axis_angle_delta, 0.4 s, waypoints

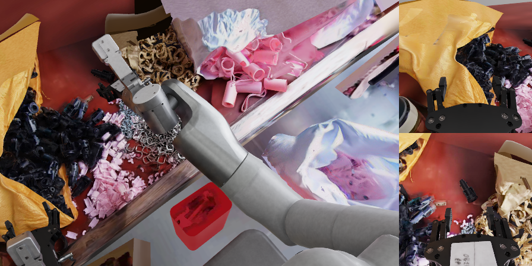R 643 -84 103, 74 2 -67, 2 -100 0, 53. L 467 226 161, 95 -13 -27, -14 -99 -2, 70. Camera 136 60 1104, 27 -21 -94, -61 -79 0

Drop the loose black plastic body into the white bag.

right position: 0.3 0.3 -0.2; rotation: -0.82 -0.38 0.44 0.2; gripper: 5.2
